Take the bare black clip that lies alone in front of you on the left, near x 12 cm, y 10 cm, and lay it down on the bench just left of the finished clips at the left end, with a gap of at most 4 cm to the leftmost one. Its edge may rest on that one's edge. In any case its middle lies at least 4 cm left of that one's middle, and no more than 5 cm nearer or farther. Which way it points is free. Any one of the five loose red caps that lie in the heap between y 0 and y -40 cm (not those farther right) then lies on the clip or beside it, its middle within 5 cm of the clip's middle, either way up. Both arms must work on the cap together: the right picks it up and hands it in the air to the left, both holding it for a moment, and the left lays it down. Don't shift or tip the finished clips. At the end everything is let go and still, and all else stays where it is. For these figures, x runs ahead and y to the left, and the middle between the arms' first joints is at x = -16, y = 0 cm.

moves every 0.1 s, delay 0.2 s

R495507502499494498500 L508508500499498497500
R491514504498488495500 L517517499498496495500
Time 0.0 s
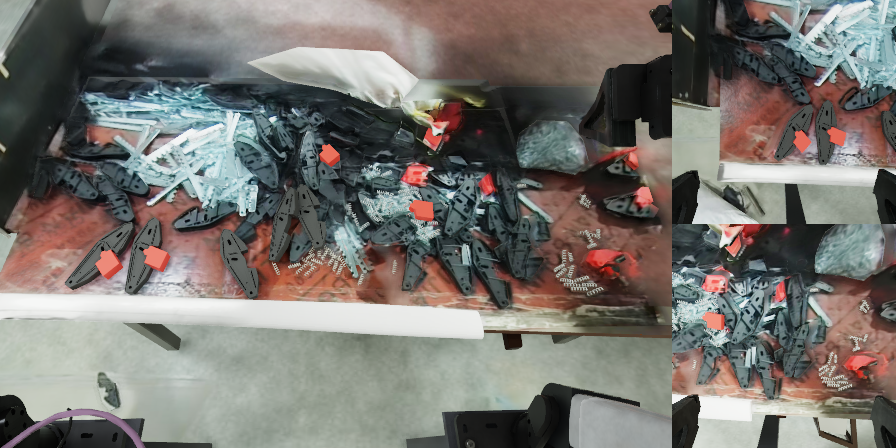C561 R578575321504587549600497498090 L401577322498588548600500503090

R481529509497472488500 L534533499498488488500
R474539513497458482500 L546541498500480483500
R468547518500444474488 L553546500502469477491
R467549522503435469488 L553546504503461472491
R466551525505432469483 L553546509502456471488
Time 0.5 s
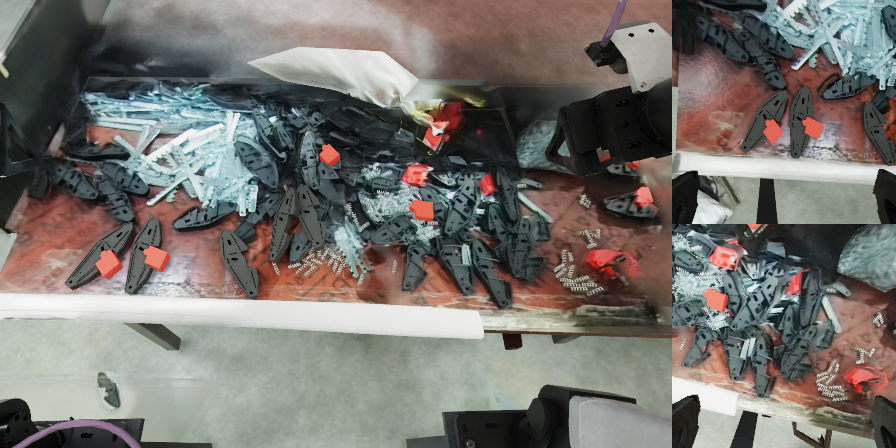C561 R569590323499590543590482540083 L418595318507591541597485517084

R466550528505432470489 L554546512500455470493
R465552529498446478485 L556546512495465478490
R464552528492459485490 L557547513490474485493
R465553525487473491486 L557551512485489496489
R466551521485481494490 L556556508482500504492
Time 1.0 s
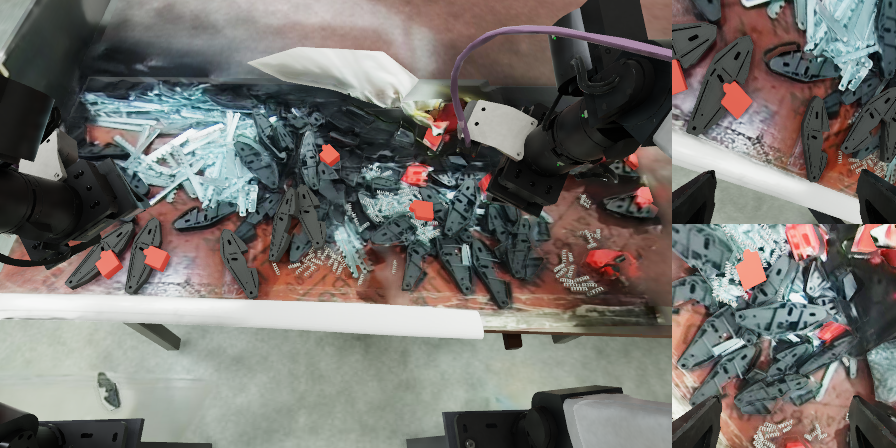C561 R555614332495594532535471589061 L441619317516593533580468551067

R469539519488486496490 L550549505484506508493
R473531516490489497495 L547537507488508508500
R481521510493493498500 L534522507494506505500
R486514505495495498500 L523515505496504504500
R492507501496496499500 L509506502498501503500
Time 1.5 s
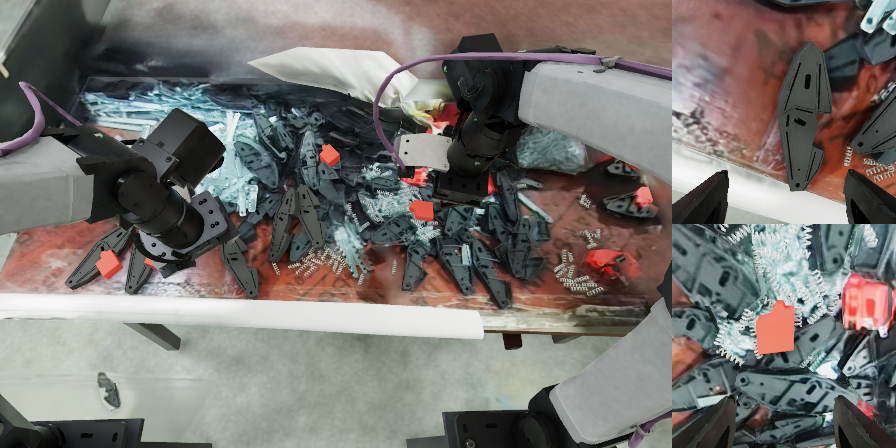C561 R545630340496598518520484597051 L460638318510599512587486548059

R495502499497497499500 L503501501499500503500
R497500498498498499500
R497500497
R497500496498498500500
R497500496498498500500
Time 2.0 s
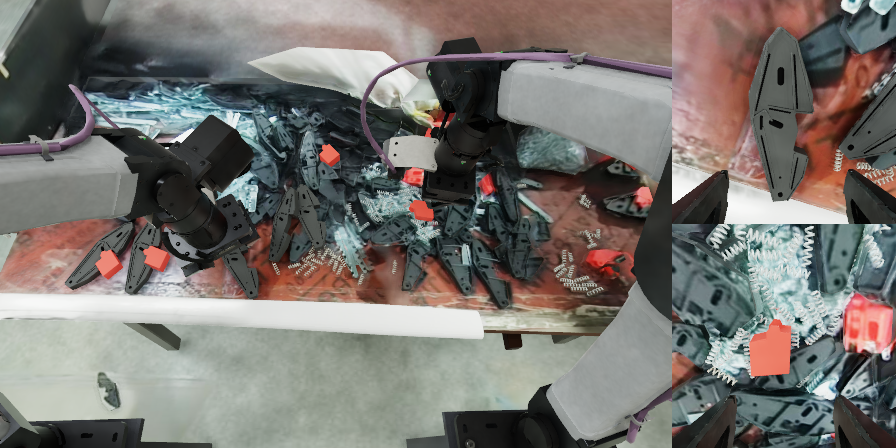C561 R544631341496599517519484597051 L462640318509599511588487547059

R498500496498498500500
R498500497 L498501498
R499500497 L497502497
R500501497 L498502498
R500501497
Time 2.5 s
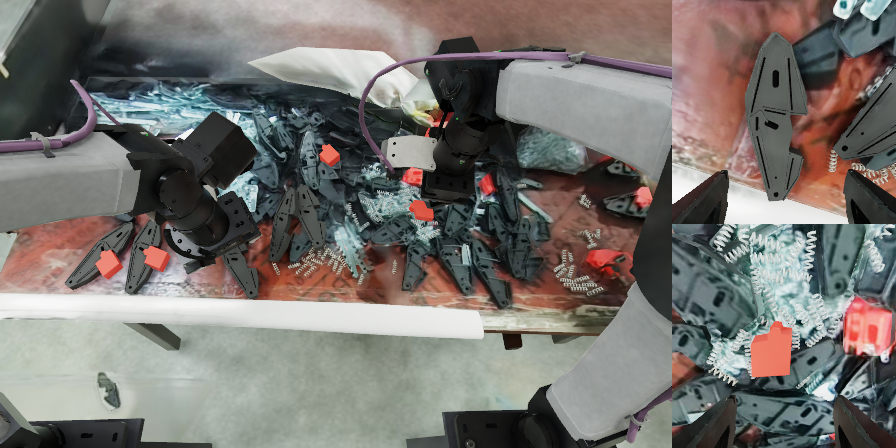C561 R543631341496599516517485597051 L462640318507599511588489547059

R500501498
hold
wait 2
R501512497496501499500 L502511499497500502500
R502524494492502498500 L503523499493500504500
R502533495489502497500 L502532498491500506500
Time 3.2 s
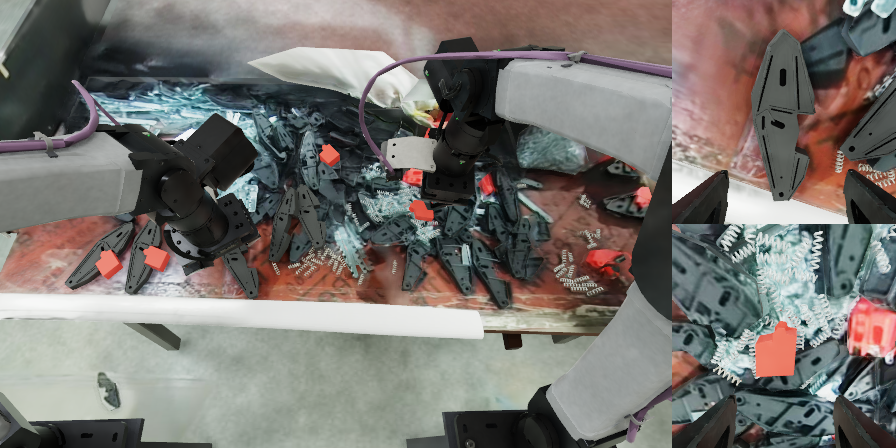C561 R543632340496599515517486598051 L462640318506599510588490547059

R502534498489502497500 L500534497491500506500
R502525501493502498500 L499525497493500504500
R501516503496502499500 L501516499496500503500
R501506503 L502507500
R501501504 L501503500
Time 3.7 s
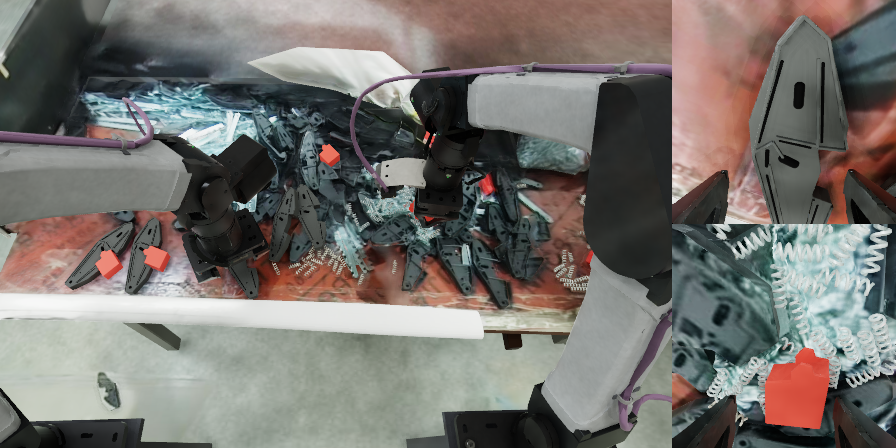C561 R543645338500600500517500599051 L462653317498600499588503547059

R501499503
R502499503
R502499503
R502499503
R501500502
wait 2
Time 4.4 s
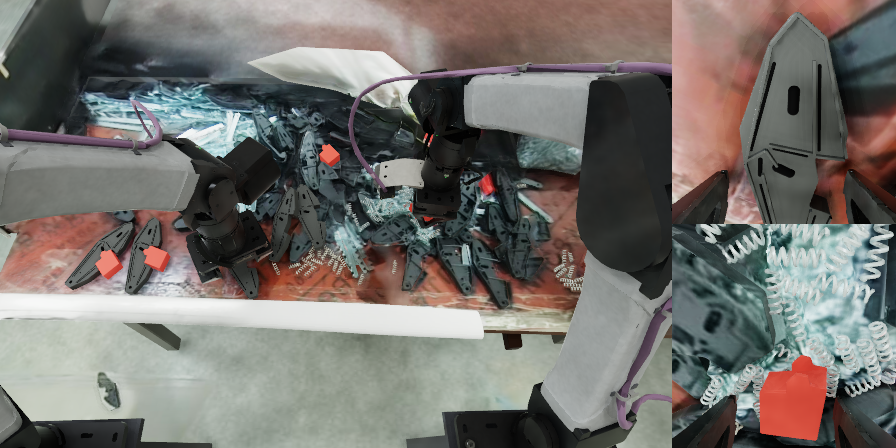C561 R543645339499600501517500599051 L463653317497600499588503547059

hold
hold
hold
R500500500500500500460 L499500499499499500460
R500500500500500500460 L499500499499499500460
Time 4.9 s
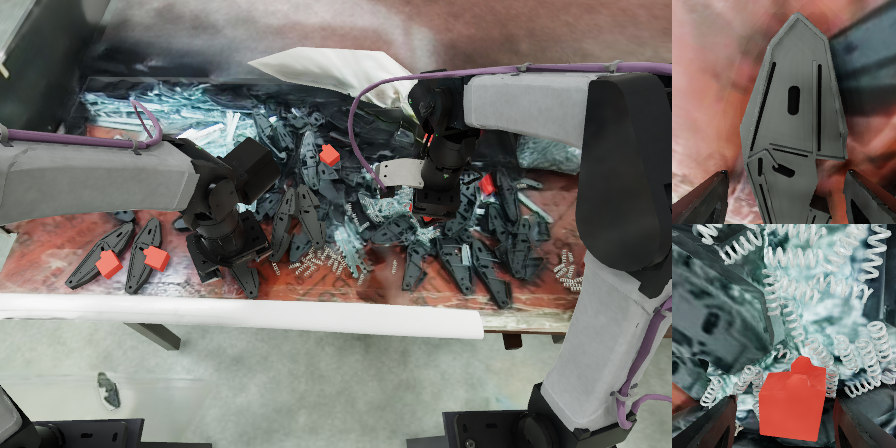C561 R543645339499600500518500598042 L463653317497600499588503547049

R500500500500500500468 L499501499499500500461
R500500500500500500470 L500500499500500500469
R500500500500500500470 L500500499499500500469
R500500500500500500470 L500500499500500500469
R500488500503500501490 L499489500502500498490
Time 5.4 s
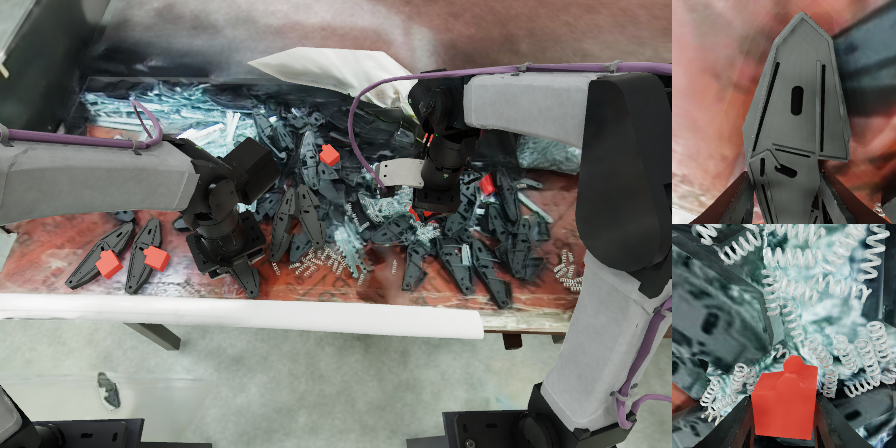C561 R543645339499600501518500598031 L463653317498600499588503548032

R500476500507500502490 L499477500505500495490
R491453501521498512490 L485459501511507493490
R482430502535496522490 L472442503516515491490
R457425504545488534490 L447450506515525495490
R434430512551479541490 L431467510513533501490
R417449514549469544490 L421488507508540508490
R406459512547462543490 L422498504506546512490
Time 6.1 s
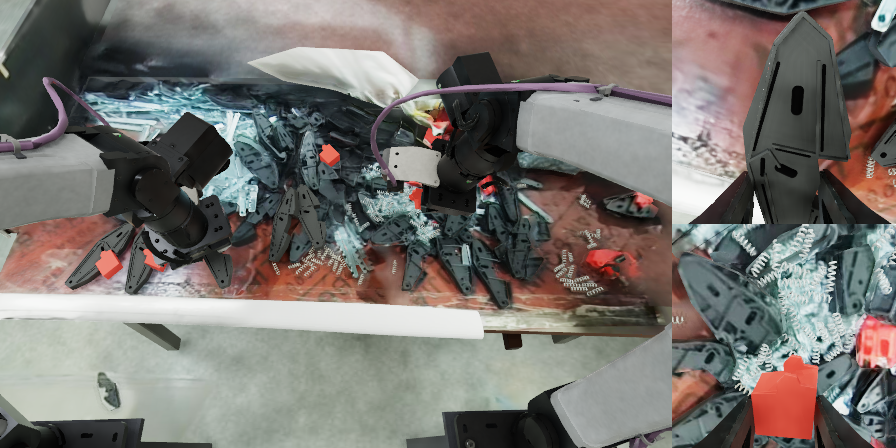C561 R536626336474590534517469594031 L448638320505599514593490535032

R403456512547457542490 L426497505505550512490
R402447511549454542490 L427493508506551512490
R402442508552451541490 L425492509506550512490
R404441501555449540490 L423493508505549513490
R406438494560449538490 L428504508500544510490
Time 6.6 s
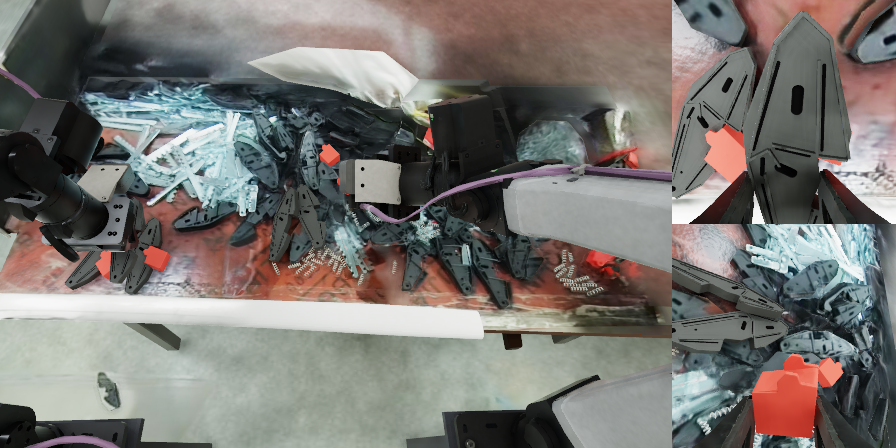C561 R499621340417542537498432573031 L412639322497599515599506486032

R407430492565449538490 L432514510496539507490
R418429489560458534490 L454527512492528502490
R432436484551467529490 L472533512491518498490
R455451482536479521490 L489526511494512498490
R470466485524487515490 L495518511497507498490
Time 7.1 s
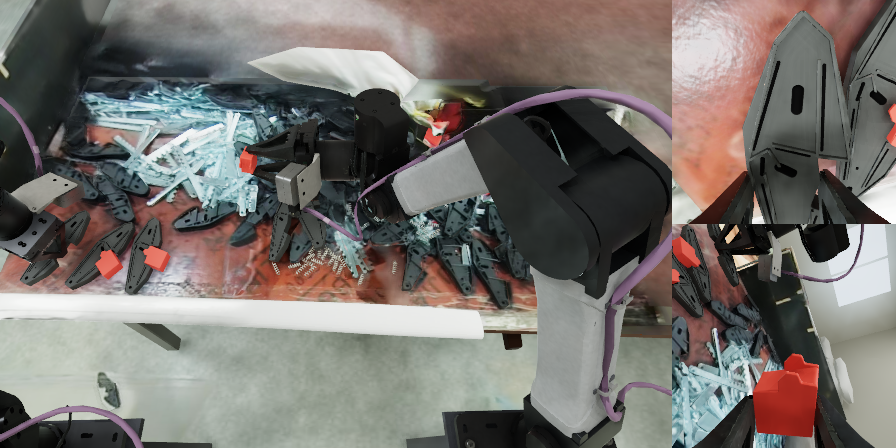C561 R464606341400496495503402522031 L390650321497600501589504455032

R487480489515494509490 L497505511501504499490
R495488494509498506490 L497499511503503500490
R499492496506500504490 L498499508503502500490
R499493497505501503490 L498499507
R498494498505501503490 L498499507
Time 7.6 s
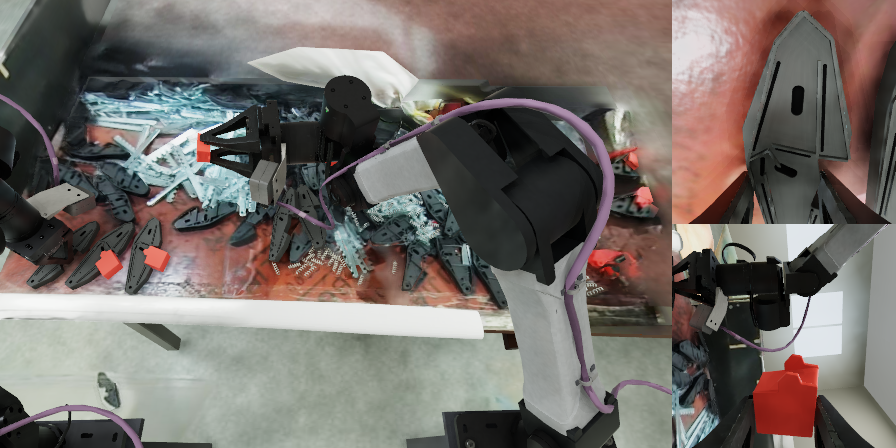C561 R458601338402489485509401509031 L390653322498600499587501451032

R498494498504501503490 L498499507
R498495498504501502490 L498499506
R499496499502501502490 L499499506
R499498500 L499499504
R500498501 L499498503
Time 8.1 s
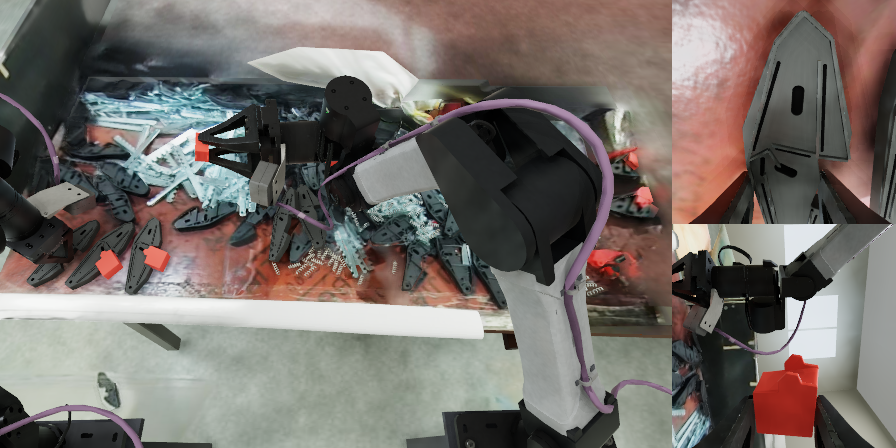C561 R458600337402488484511401506031 L390653323497600500587503450032

L500498501
hold
hold
hold
hold
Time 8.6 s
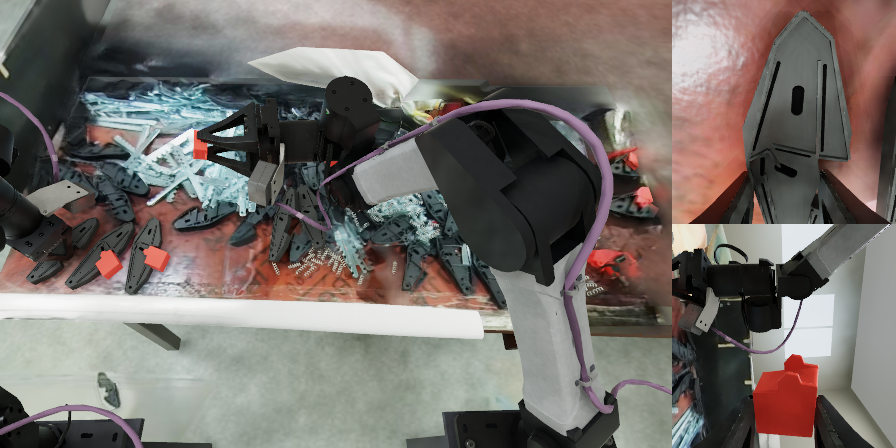C561 R458599338402487485512401505031 L390653324497600501587503450032

hold
hold
hold
hold
hold
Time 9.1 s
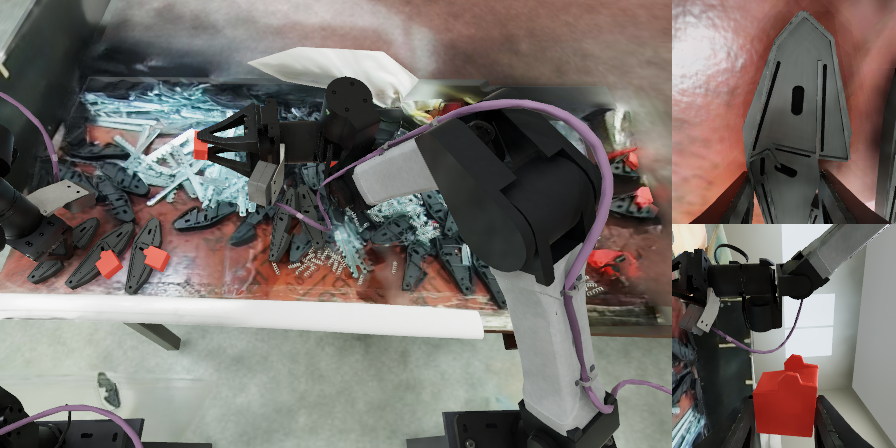C561 R458599338402487485512401505031 L390653324498600501587503450032

L500499499499500500520
L500499499499500500520
L500499499499500500518
hold
hold
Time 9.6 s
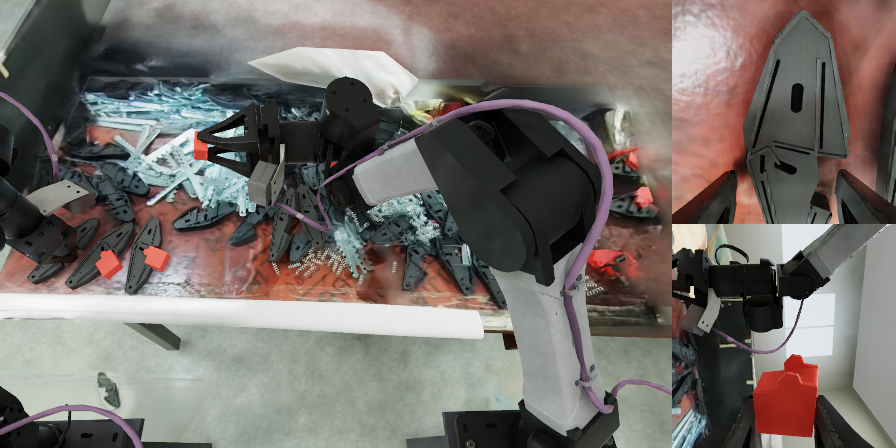C561 R458599338402487485512401506031 L390653324498600501587502450051

hold
L500495501502500500500
L500491501503500501500
L501479501509499499500
L501467502513498497500
L511449502524499483500
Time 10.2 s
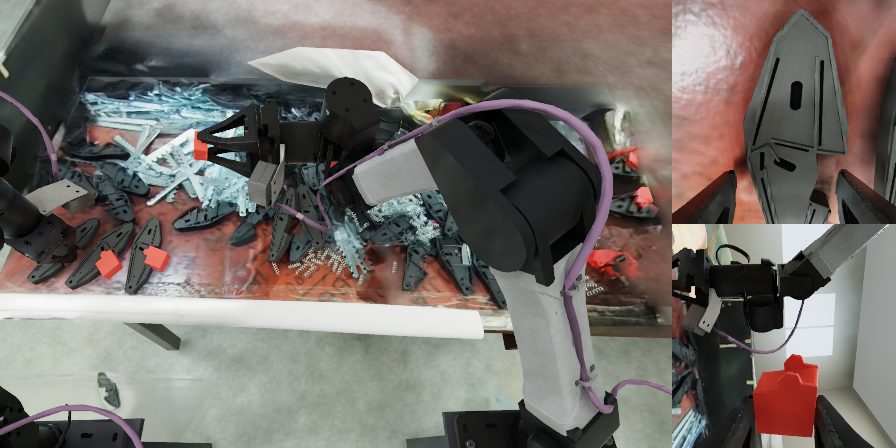C561 R458600338402487485512401506031 L390651324498600502587503451051

L521438504532500470500
L541436505536507456505
L560436510538514449505
L579443513533525456506
L587445513529530465500
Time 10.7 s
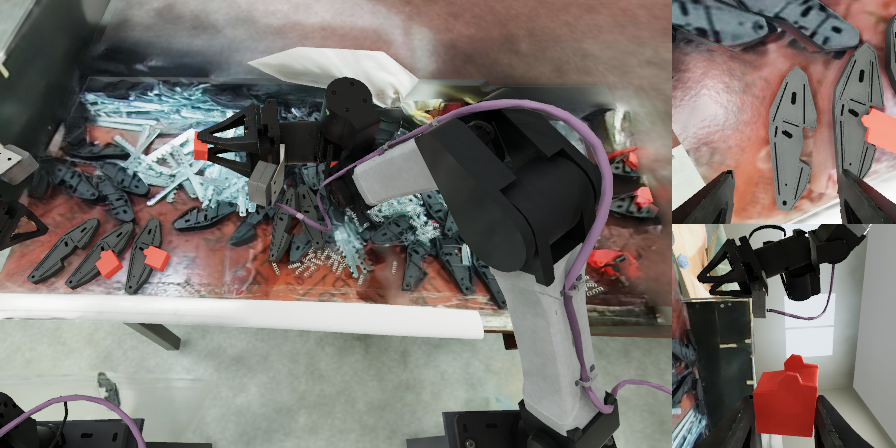C561 R458600338402487485512401506031 L394627327528588540588494453055

L587442513526533480506
L586440513524533491500
L579439514523531497505
L573440515523529499500
L563449512519525499500
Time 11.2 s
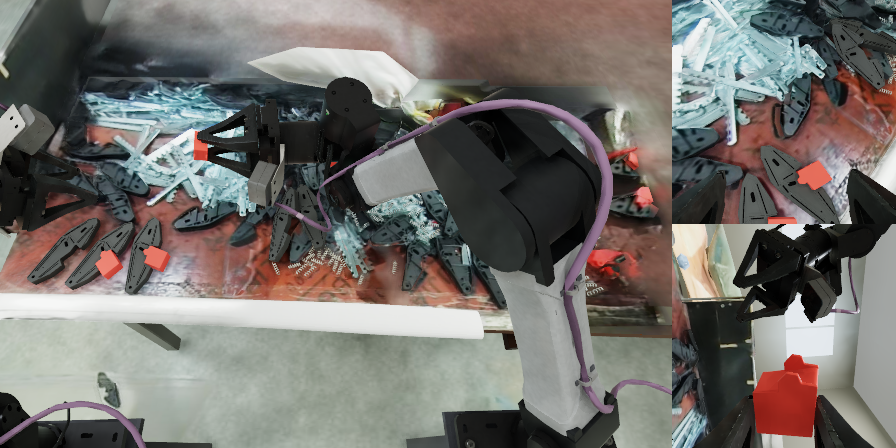C561 R458600338402487485512401506031 L429605332566564541557494418064

L556457509516521499500
L541469506511515498500
L530479505508511498500
L518490504504507498500
L511496503502505498500
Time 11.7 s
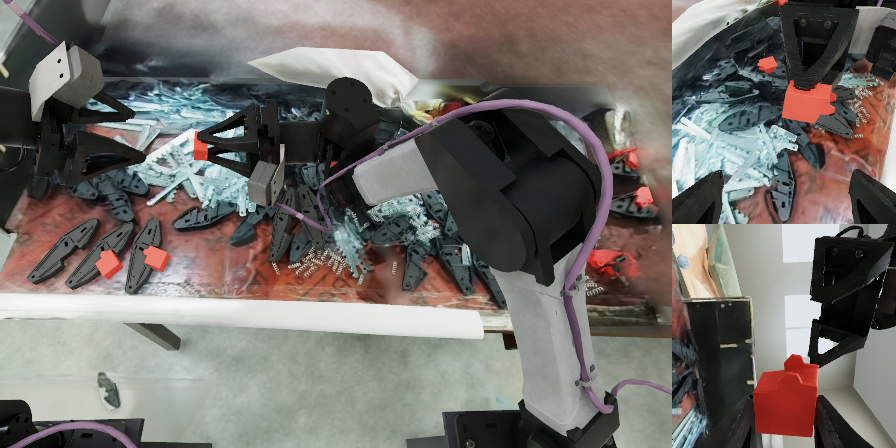C561 R458600338402488485512401506030 L446591334574558535537509408064

L508498502502504498500
L507498501502503498500
L507497502502503498500
L507497502502503498500
L507497502503503498500
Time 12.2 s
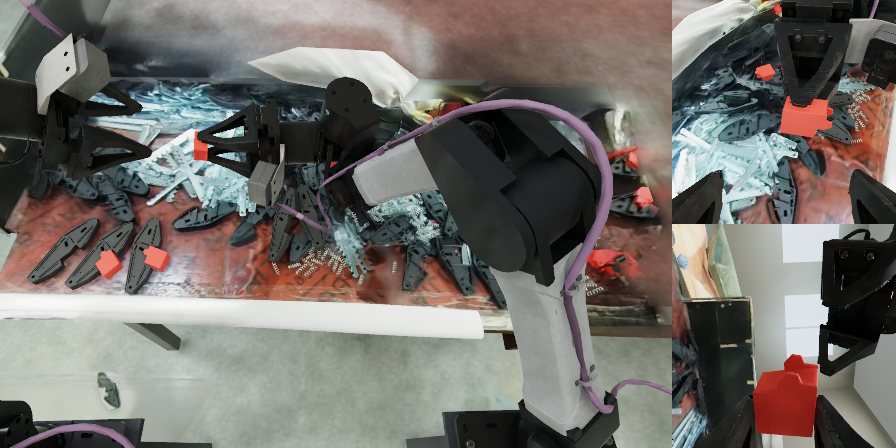C561 R458600338402488485512401506030 L447590334574558534536508407064

L505497502503502498500
L503498502
hold
hold
L500502499
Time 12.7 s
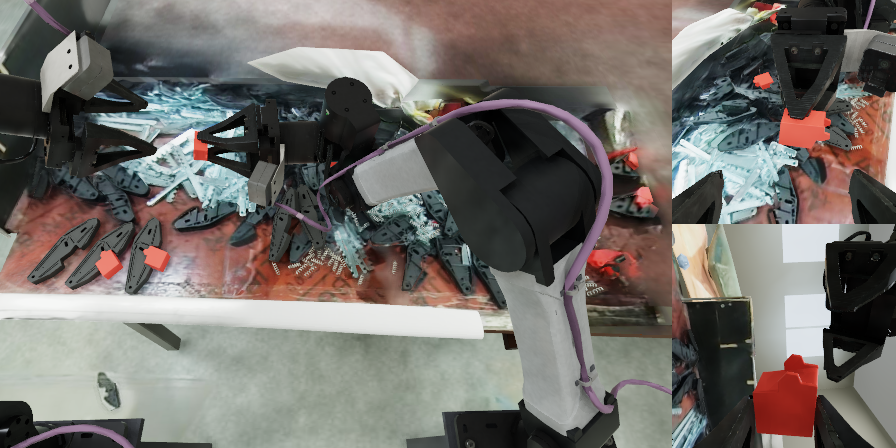C561 R458600338402488485512401506030 L448589335576555534534511406064

L499503499
L499503498
L500503498
L500503498
L499502499
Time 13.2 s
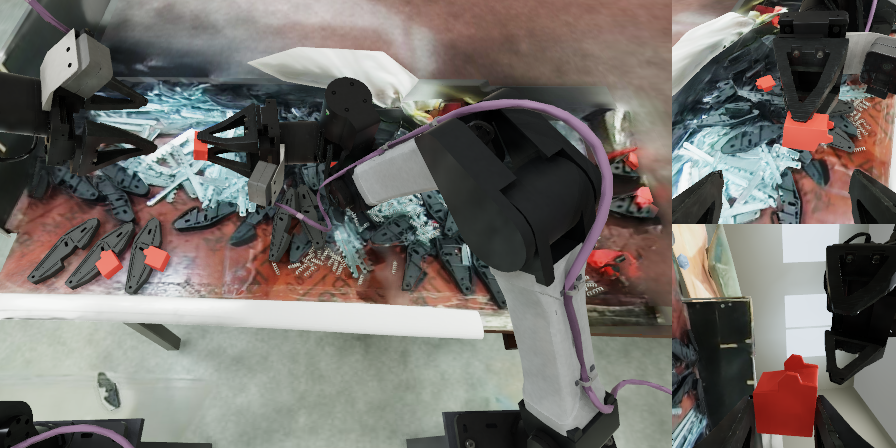C561 R458600338402488485512401506030 L448589335576555534534511406064

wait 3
L505507499498502501500
L511514499496505501500
L520522500494509502500
L526528502493511502500
L524523503494510502500
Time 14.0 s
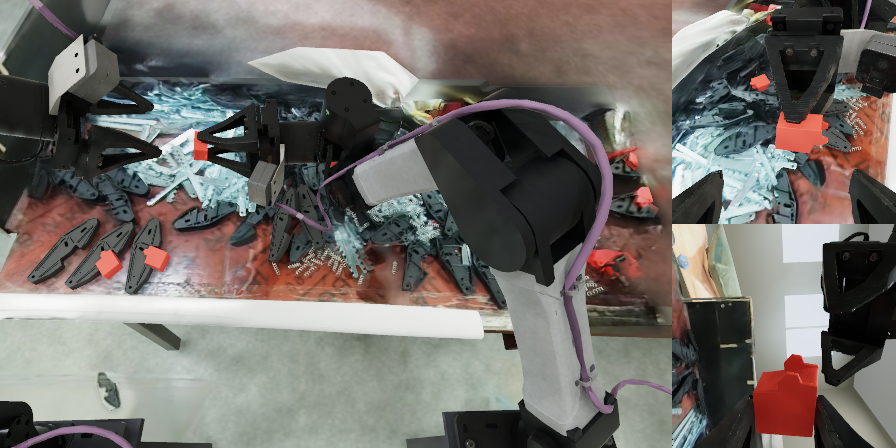C561 R458600338402488485512401506030 L451592334577556529530508405064

L520513505497507501500
L513503506499505501500
L510500506500503501500
L506498506
L503498504
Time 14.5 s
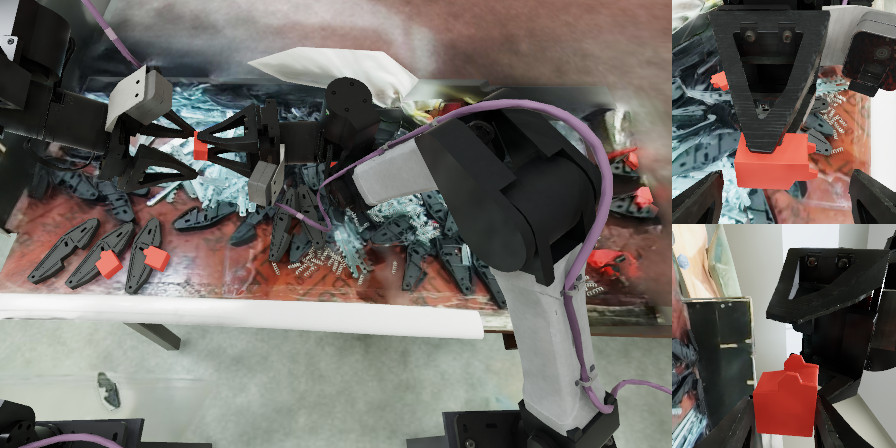C561 R458600338402488485512401506030 L459601334579559516519501402064

L501498504
L501497505
L501497505501500500460
L500498504501500500460
L500500501500500501460
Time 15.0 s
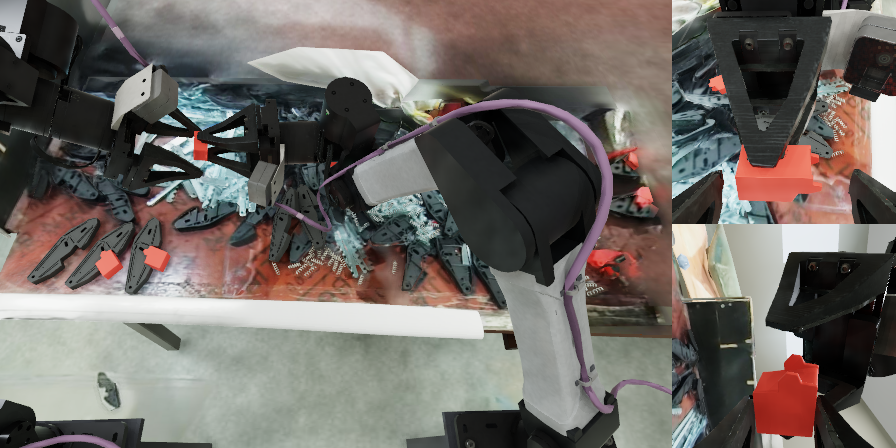C561 R458600338402488485512401506030 L460600335579559516519501402043

L500500500500500500461
L500500500500500500461
L500500500500500500461
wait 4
R500500501500500500521
R500500501500500500521
R500500501500500500519
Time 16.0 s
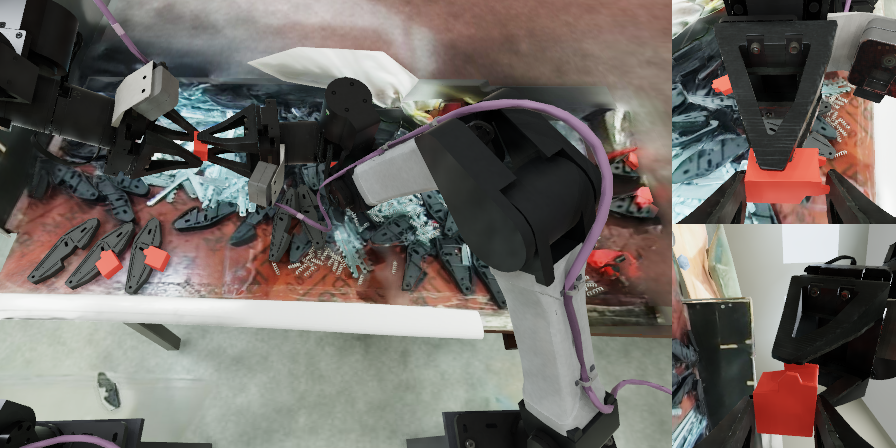C561 R458600338402488485512401506031 L460600335579559516518502402039

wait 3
R509500502499502499500 L491500499500497500490
R518500504498504498500 L481500498500494500490
R537499507497508497500 L461505494495483510490
R552492512497511497500 L443510491490472520490
R557486515499513499500 L430519488483461534490
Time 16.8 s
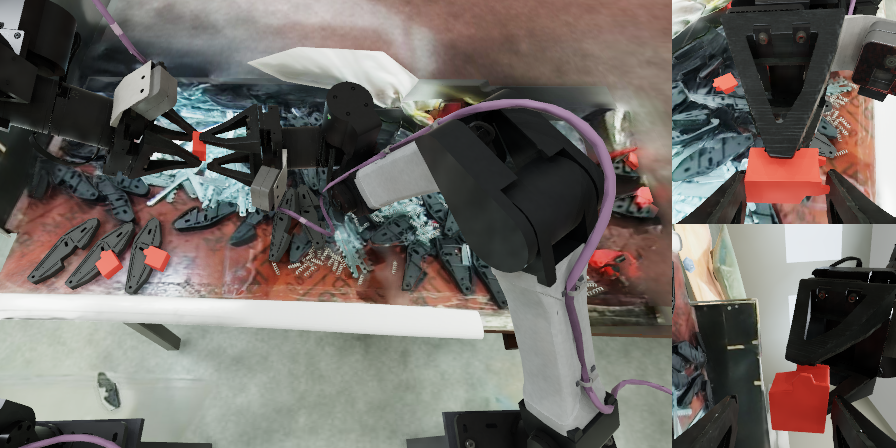C561 R461603337401490487508401511049 L457601335578560518522501402039

R554485514500513500500 L424530486476453544490
R538490507500509500500 L418544485471450551490
R527494504501506500500 L413548486470448556490
R514493502502503501500 L412546486472454551490
R508493500502502501500 L411545485474459545490
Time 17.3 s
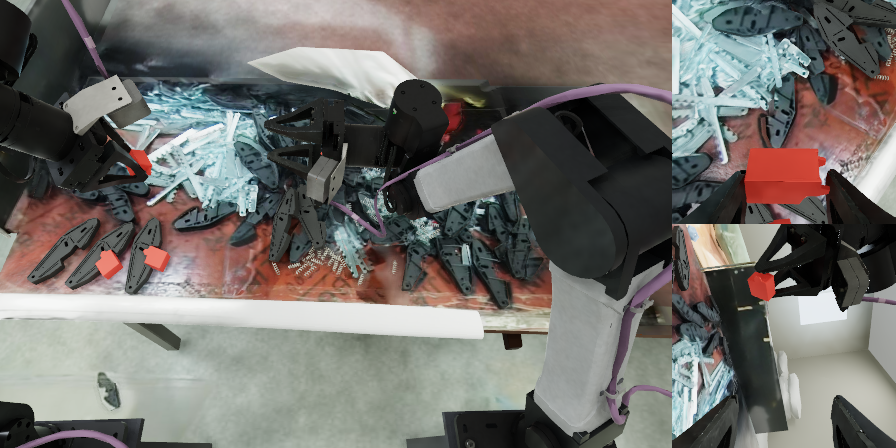C561 R481601342400493503507401514049 L430613334520595524569503428039

R505492500503501501500 L412543482477465531490
R505491500503501501500 L413540483480468520490
R504491500503501501500 L426541485481474511490
R504491500503501501500 L441546486480480507490
R504493501503501501500 L464544489482488504490
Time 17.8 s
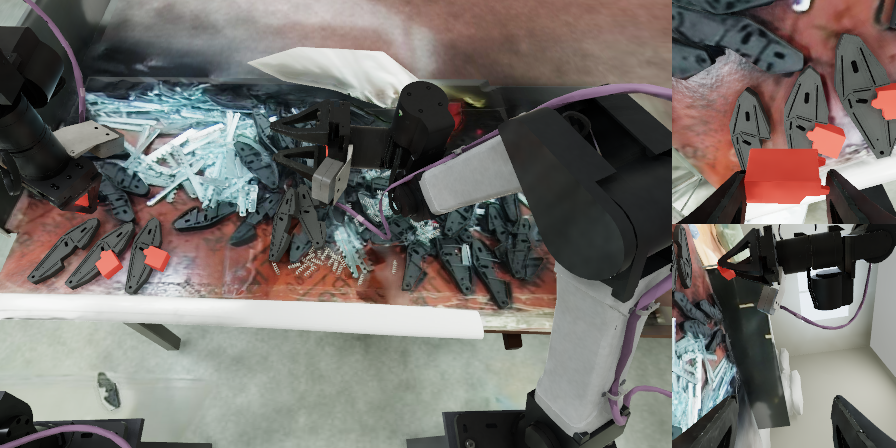C561 R481600341400493503508401514049 L400633331487599495591510459039

R503497501 L477539489484492502490
L486526491488495502490
L489517494492497503490
L490508493494497503490
L491503492496498503490
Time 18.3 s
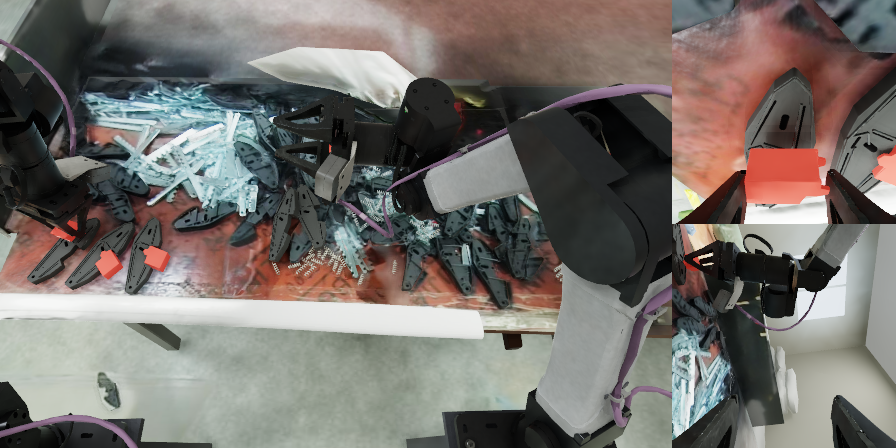C561 R482599341400492504508401512049 L395647330488597478593503464039

L491500492497498503490
L491500492497498503490
L491500492497498503490
L491500492497498503490
L492500492497498503490
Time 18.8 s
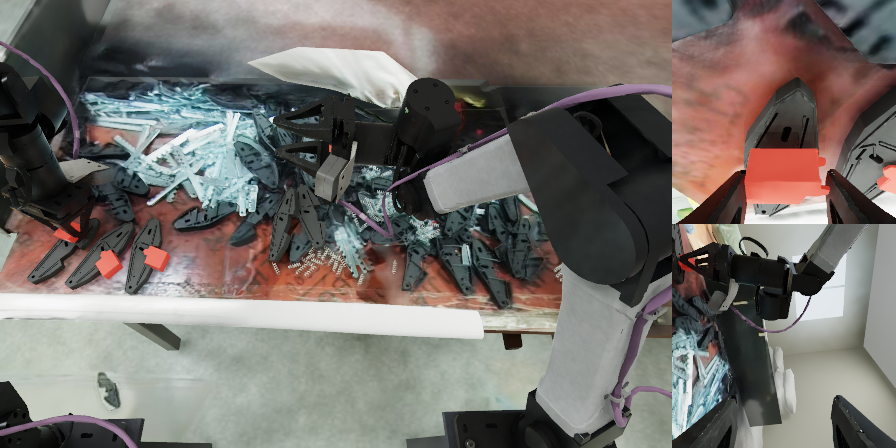C561 R482599341400492504509401512049 L394648330488597478593503464039

L495500493497499502490
L498500493497499501490
L500501494
L501501495
L501501496
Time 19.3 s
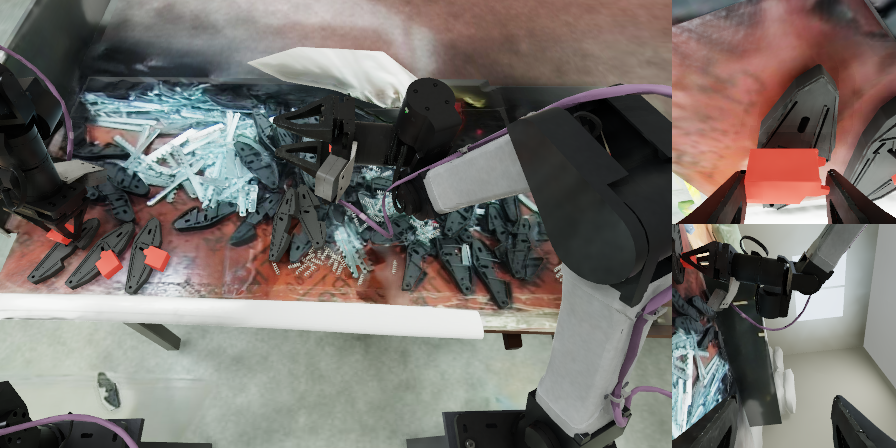C561 R482599341400492504509401512049 L392647329486596476594505466039

L501501497
L501501498
L501502498
L501502499
L500501499
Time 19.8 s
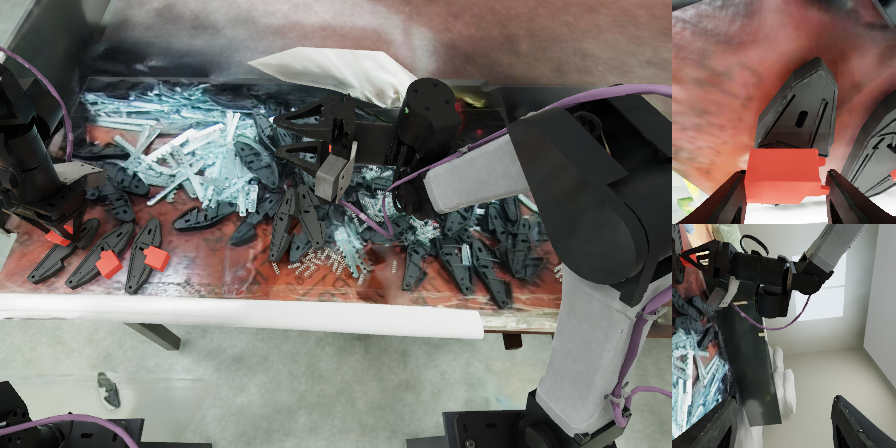C561 R482599341400492504509401512049 L392647328486596475594505466039

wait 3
L501502500
L501505500499501500490
L500504501499501500520
L500503502499501500520
L500501503500501500518
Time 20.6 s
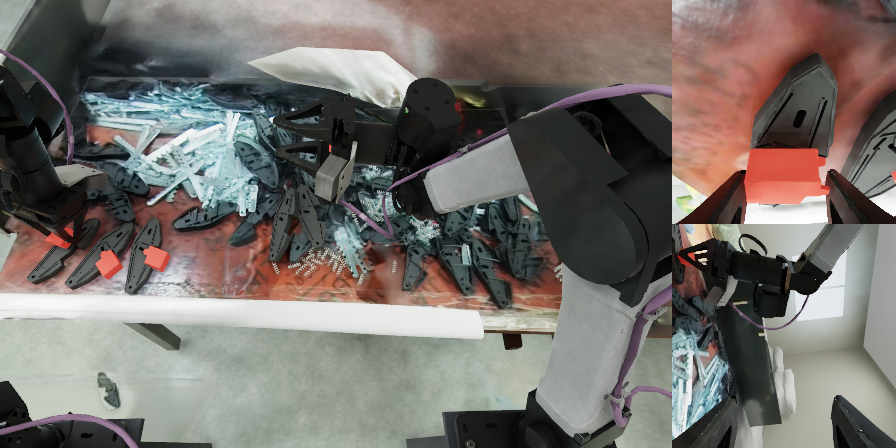C561 R482599341400492504509401512049 L392649327486595473594504466049

L500499503
L500498504
L500498504
L501486507506501501500
L502473511510502502500
L504453517517503503500
L506436521524504504500
L506439519523503504500
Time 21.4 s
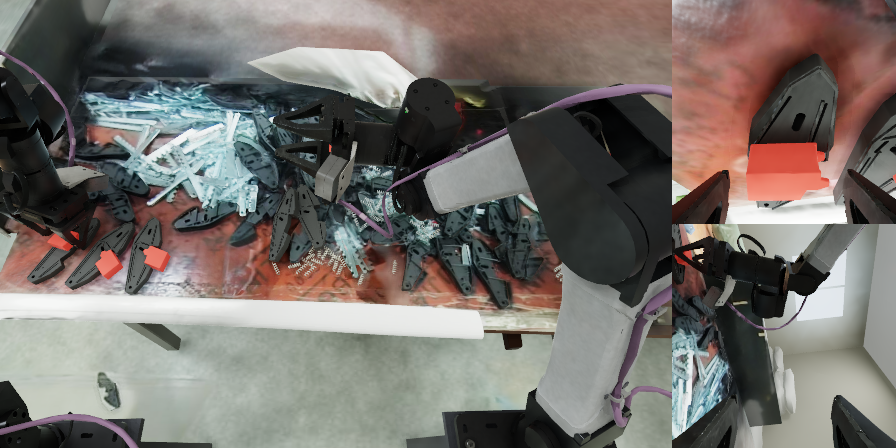C561 R482599341400492504509401512049 L392646328486596476594506466058

L507452514518503503500
L505475507509502501500
L504489504504502501500
L503492505504502500500
L503492506504502501500
